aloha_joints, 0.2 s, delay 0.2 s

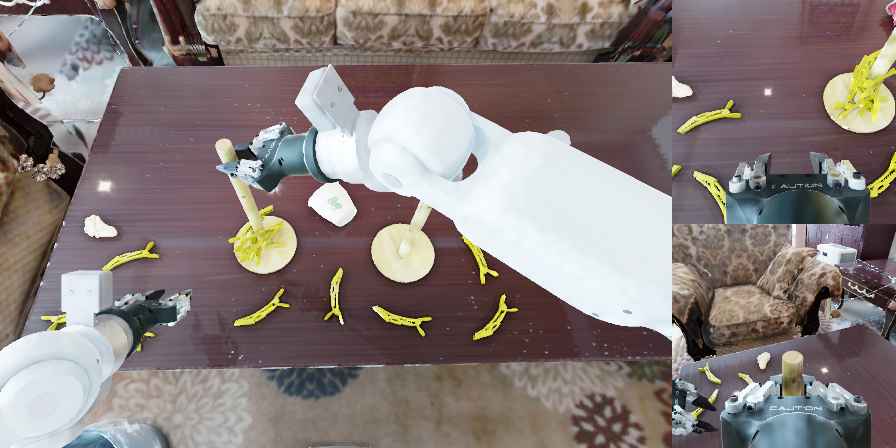R joints 15 63 -49 80 65 -28 -21, 610 152 297, 31 81 -50, 93 -36 0, 22. L joints 4 -20 54 -115 -108 20 -50, 478 283 88, 54 0 -84, 0 -100 0, 50. Camera 302 0 707, 45 -1 -89, -1 -100 1
[0.068, -0.355, 0.942, -2.001, -1.888, 0.349, -0.867, 0.49, 0.266, 1.100, -0.851, 1.396, 1.127, -0.486, -0.374, 0.21]

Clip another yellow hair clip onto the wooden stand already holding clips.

[0.171, -0.439, 0.911, -2.059, -2.069, -0.121, -1.292, 0.50, 0.266, 1.100, -0.852, 1.395, 1.128, -0.489, -0.376, 0.08]
